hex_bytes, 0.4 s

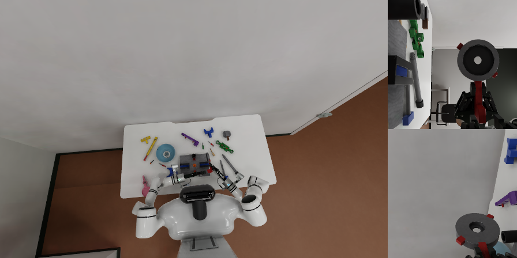R 106 1219 195, -68 0 73, 0 100 0, 12. L 55 1218 145, 97 1 23, 1 -100 1, 30. Camera 1396, -1 93 36, 100 1 0

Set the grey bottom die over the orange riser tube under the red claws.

800800800800800800FFF82180D8BF7F38048017EC
